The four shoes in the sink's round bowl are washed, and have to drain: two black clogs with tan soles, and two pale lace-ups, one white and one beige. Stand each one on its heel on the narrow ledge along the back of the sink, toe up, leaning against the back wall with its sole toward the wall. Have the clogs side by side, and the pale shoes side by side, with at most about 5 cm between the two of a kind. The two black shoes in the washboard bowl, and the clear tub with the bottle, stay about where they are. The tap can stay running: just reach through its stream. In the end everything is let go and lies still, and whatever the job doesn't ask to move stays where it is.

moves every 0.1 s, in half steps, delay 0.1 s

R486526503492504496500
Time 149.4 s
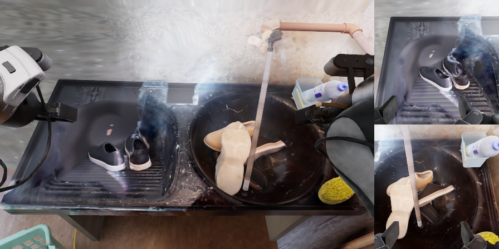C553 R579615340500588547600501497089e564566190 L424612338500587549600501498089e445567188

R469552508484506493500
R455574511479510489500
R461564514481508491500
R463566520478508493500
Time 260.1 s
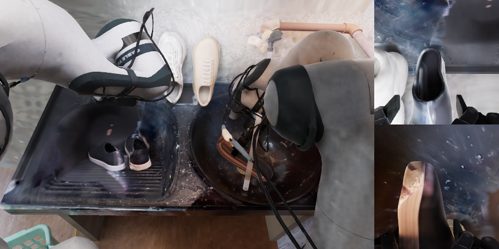C553 R552709375467591475557540572070e556562309 L457645410511573567401505510083e432546285

R500478500 L500502494
R500480500
R500486500
R500494498
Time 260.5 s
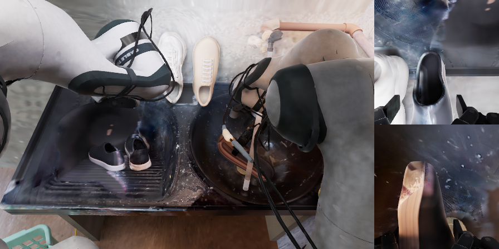C553 R552706375468592476558539572070e556561308 L457646409511574566401505511083e432546285

L502498502
R500504498
R500506500
R500504502
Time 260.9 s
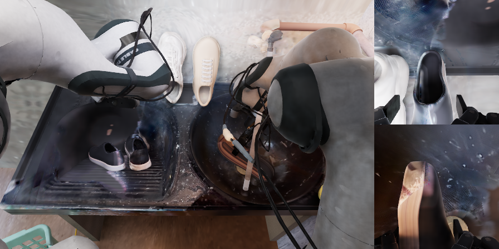C553 R552706374468592476558539572070e556560308 L457645409511574567401505512083e432546285

R500504504
R502504504
R502504504
R502504504
R502504504
R502504504
R502504504
R502504504
R502504504
R502504504
R502502506
R500502506
R500500504
hold
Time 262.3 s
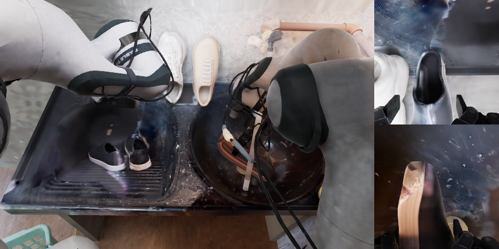C553 R552706375468592476558539572069e556560308 L457645409511573567401505512083e432545284

hold
hold
R487476489505488510490 L511494489510512505506
R473454478509476523490 L517488477519524509506
R460430467514466531490 L522486469527534516500
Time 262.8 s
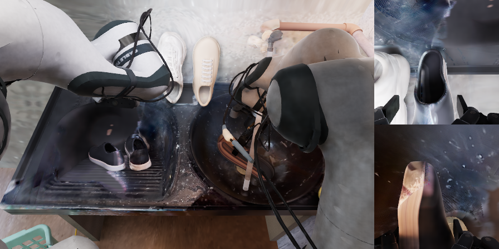C553 R552706375468591475554539575069e557560307 L459645410515571569401506516089e434544282

R451408457516462537490 L520482461529540520500
R458420459514474531490 L514482467523530517500
R457412455514474531490 L514484469521530517500
R455410451514472531490 L518488473521534517500
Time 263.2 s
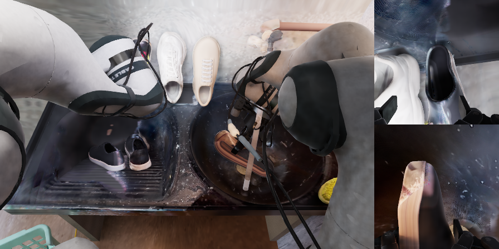C553 R548696372461588475536540584069e559556302 L462643406522563574405497531089e441541273

R457420453512474529490 L517494477517532515500
R457412453514474529490 L515496477515534515500
R457406453516472529490 L517498479515536515500
R459408453516474527490 L517498479513534513500
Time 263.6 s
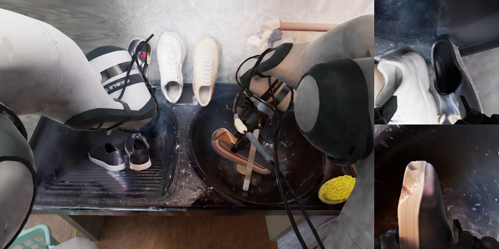C553 R543686368455585473519538590069e561551296 L465641404531557576411489545089e445540267

R459400453516472527490 L517498479513536513500
R457396453518472525490 L517498479513536513500
R459396453518472525490 L517498479513538513500
R459394453519472523490 L517498479511538513500
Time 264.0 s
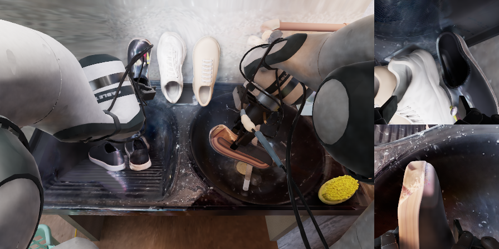C553 R538674365451583473503533594069e562546287 L467640402542553574420483558089e447539263

R461392453519470523490 L517498479511538513500
R463392454519470523490 L517498479511538513500
R474420460515478517490 L511502485507528510500
R474420460515478517490 L511502485507528510500
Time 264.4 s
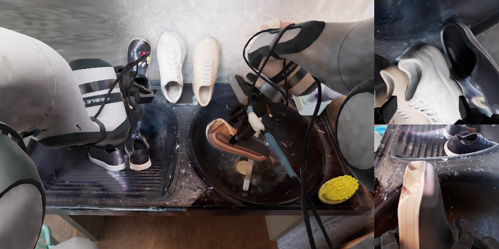C553 R534660362447580473488525596069e563542279 L470639399552551569431477569089e448539261

R474418460515476517490 L515500483507532510500
R468408460517472519490 L517498481509536511500
R476426466515478515490 L511500487507528510500
R474422468517476517490 L509500485507530510500
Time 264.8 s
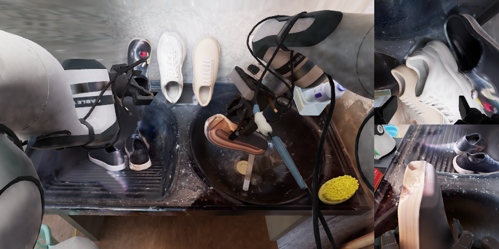C553 R530650359445579472476517596069e564540272 L472637397560550563442473577089e447539261

R470416470517474517490 L513498483507534510500
R466412470517472519490 L515496483507536510500
R457402475521470523490 L515492483509540509500
R451398479522466525490 L517488485509542509500
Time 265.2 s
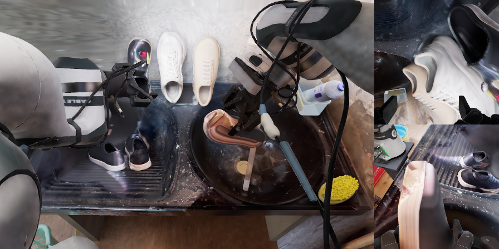C553 R527639356443577471464508593069e564539266 L474636394567550554455470584089e447539261

R453410483518470525490 L515488491509538509500
R443414486518468529490 L517488491509542509500
R434418490520464533490 L521486489511548509500
R426428495520460537490 L525484488511554509500
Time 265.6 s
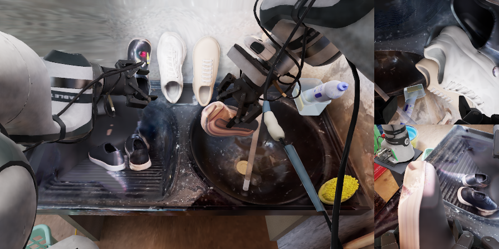C553 R521628354440574469449496586069e564538263 L477633390575551542474465590089e446539262

R422436499519458541490 L523484489512558507500
R418456505515458543490 L523484491514558505500
R417472511513458545490 L522484493514558505500
R419480513511458545490 L522484493516558503500
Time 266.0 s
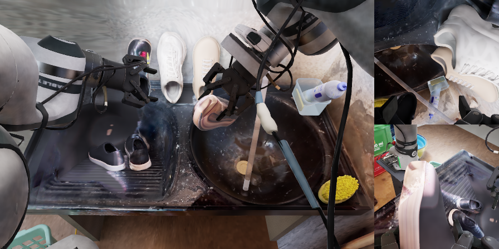C553 R511621353435566462436478574069e563539266 L481630384582553523500461592089e443539264

R421482511511456545490 L523482491516560503500
R441482510508468535490 L523480491516560501500
R461484510505480524490 L523480491518558501500
R476484507503490516490 L525480491518558499500
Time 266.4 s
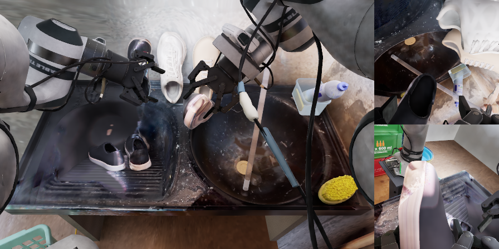C553 R503621354433558454429466561069e561541274 L485626379584555503526456586089e439540269

R484480503501494512490 L529482490520558499500
R486480501501496510490 L531484490522558497500
R486480499501496510490 L529486492522552497500
R488486501500498508490 L524490499518544497500
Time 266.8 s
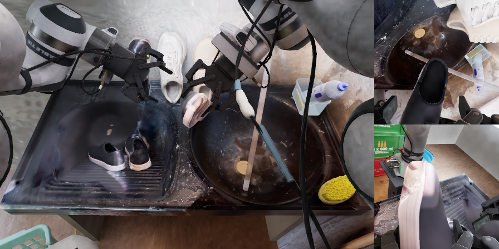C553 R502619355432556453428463560069e561541276 L489623374582556485547450573089e435541273

R492494500 L520494503516536497500
L518498505514530495500
L516500507514526495500
L516502505512524495500
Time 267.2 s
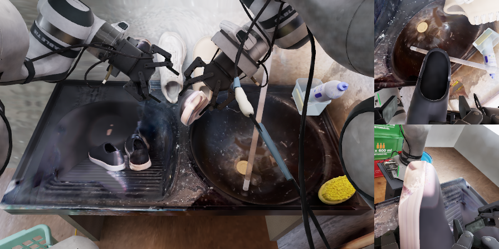C553 R501618355431554452429462559069e561541276 L492622372579557477556446563089e434542275

L514502505512522495500
L516500505512522495500
L511502509510518497500
L507502514508514497500
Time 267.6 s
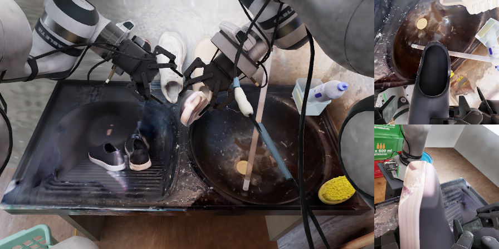C553 R501618355431554452429462559069e561541277 L494622370578557474560443556089e434542276

L503502516506510496500
L501502518506508496500
L499504518506508496500
L499504518506508496500
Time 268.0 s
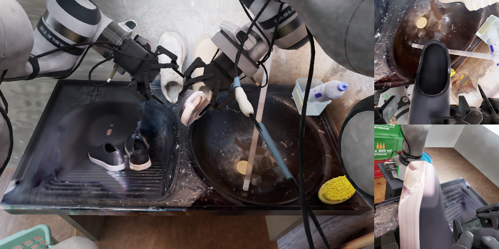C553 R501618355431554452429462559069e561541277 L494621370578557473561443554089e434542277

L501504516504506498500
L501502514
L501502510
L502500506
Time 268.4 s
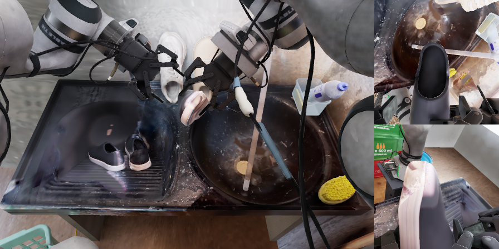C553 R501618355431554452429462559069e561541277 L494622372577556471562441552089e432543279

hold
hold
hold
hold
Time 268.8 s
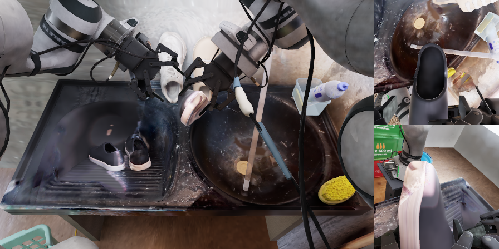C553 R501618355431554452429462559069e561541277 L494622373578556471562441551089e431544280

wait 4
L498502496
L498502496
L498504496
L498504496
L498504496
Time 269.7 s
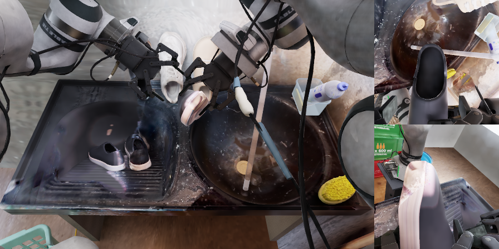C553 R501618355431554452429462559069e561541277 L494622373577557472562441551089e432543280

hold
hold
hold
hold
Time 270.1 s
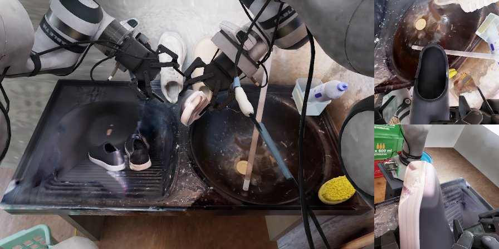C553 R501618355431554452429462559069e561541276 L494622372577557472562441552089e432543279

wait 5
L510506497500498498500
L520514493502496500500
L535524490
L549530485
L543522487
L543522489
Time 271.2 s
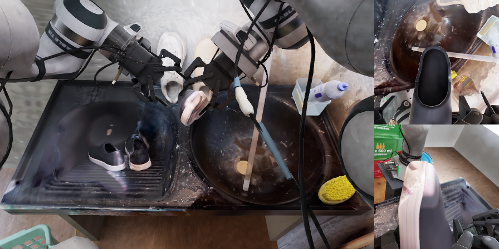C553 R501618355431554452429462559069e561541276 L498626370577558473562442553089e433543278

L539520490
L537520492
L530514494
L528512494
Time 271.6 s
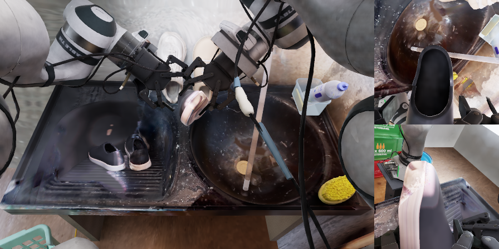C553 R501618355431554452429462559069e561541276 L502629369577558473562443553089e435543278

L526510496
L526510496
L528510496
L528510496
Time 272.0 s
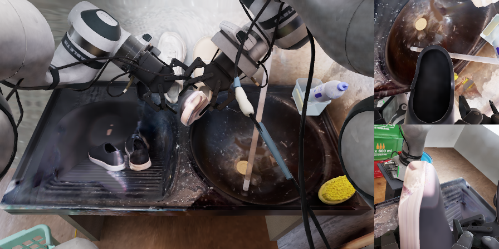C553 R501618355431554452429462560069e561541276 L504631368577558473562443554089e435543278

L528510496504502496500
L524508497504502496500
L520504499504502494500
L516502501504502494500
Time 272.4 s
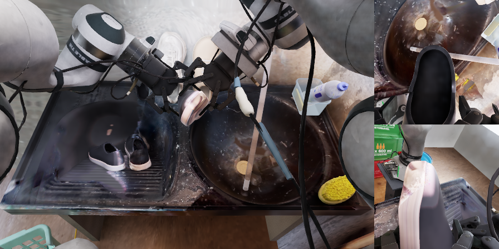C553 R501618355431554452429462559069e561541276 L506632368577559473562443554089e435543278

L514500501504502494500
L514500501
L514498501504502496460
L512500501502502496460
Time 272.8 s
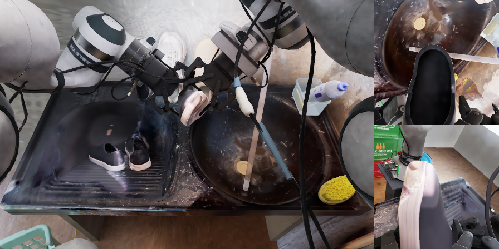C553 R501618355431554452429462559069e561541276 L506632368577558474562442553086e436543278

L508500500502502498460
L504500500500500498460
R500498504 L502500502500500500460
R494498502 L504498502498500500460
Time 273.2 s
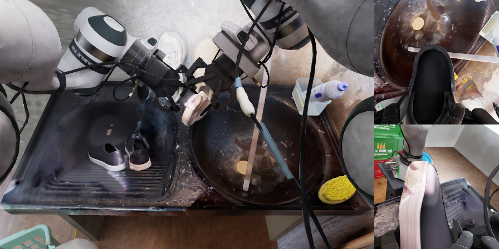C553 R502618355431554452429462560069e561541276 L507632368578558474561441552060e436543278

R494498502 L502498502500500500460
R494498502 L502498502500500500460
R494498502
R494498502
R494498502
R494498502
R494498502
R494498502
R494498502
R494498502
R494498502
R494498502
R494498502
R494498502
R494498502502500500521
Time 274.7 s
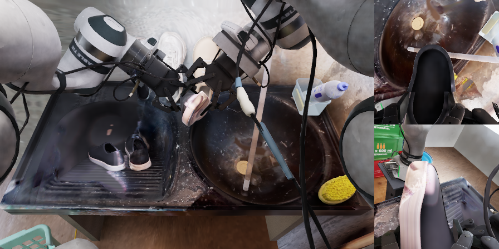C553 R502618355431554452429462560069e561541276 L507632368578558474561441552060e436543278

R494498502502500500521
R494498502502500500521
R496498504502500500513 L502500496498502500460
R506502506 L500500496498500500460
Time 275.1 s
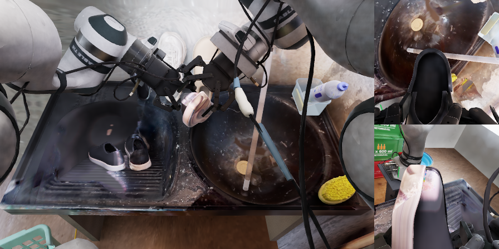C553 R500618354431554451428462559090e561541276 L507632368577558475561440552055e436543278

R509506509 L498500498498500500460
R509506509 L498500498498500500460
R509506509
R509506509
R509506509
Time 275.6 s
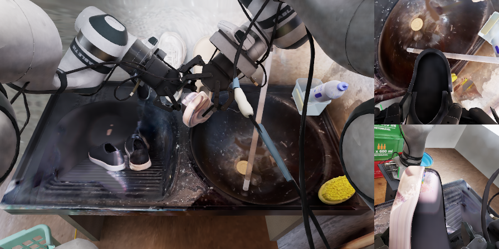C553 R500618354431554452429462559090e561541276 L507632368577558475561440552055e436543278

R508504506
R504504502
R518478501502500498500
R532454500504502494500
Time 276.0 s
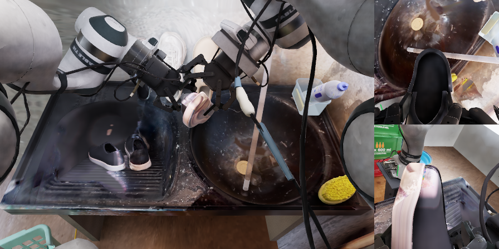C553 R502618355431555453429462560090e561541275 L507632368578558474561441552055e436543278

R536446498506502494500
R546428495506502492500
R551418489507502490500
R545430485504500492500
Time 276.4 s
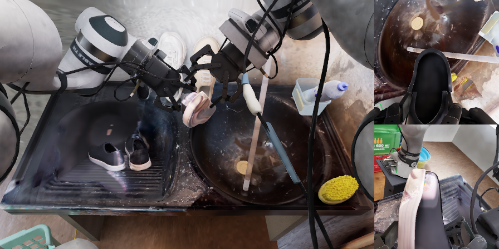C553 R507610358431558458430460560090e563540272 L508632368578557474561441552055e436543278

R555434485502500494500
R565440488
R573444492496498496500
R582446495494496496500 L477504509496490498490
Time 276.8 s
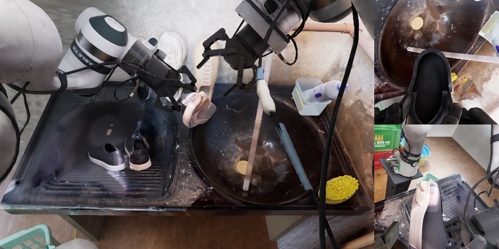C553 R515600357431561461431459560090e565539268 L508632368578557474561441552055e435543278

R586450495494496496500 L457508515494480494490
R588452495492496498500 L441514520493472492490
R566466496494494498500 L451512515493476492490
R568468500496494498500 L449516511495474492490
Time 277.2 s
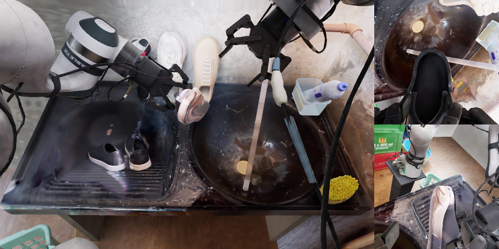C553 R527592357431561461431460561090e566539268 L500634371581555480554442560055e434543278

R570468502498494496500 L449516511495472492490
R582464503498494496500 L441518514495468492490
R568472502500492498500 L449516509498474494490
R546484501500492498500 L439518514498468496490
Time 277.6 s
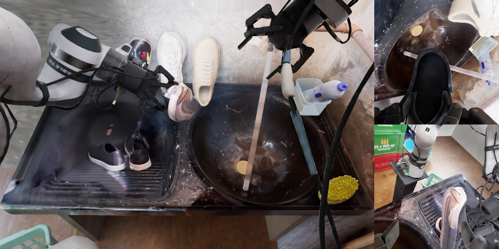C553 R537586358431562463432461562090e568540269 L492636373586550487543443570055e432543278

R522496499498490500500 L433520518498462498490
R508504497498490500500 L439520516498464500490
R504506494498490500500 L429524518496460502490
R504506494498490500500 L423524519494454502490
